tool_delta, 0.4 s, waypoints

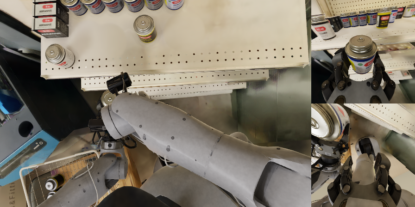R -134 680 10, -10 99 5, 90 7 43, 67. L -242 716 58, 0 -1 100, 100 9 0, 66. Camera 715, -13 99 5, 99 13 0

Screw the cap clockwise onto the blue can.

R494510488498497498501 L548480532503500497459
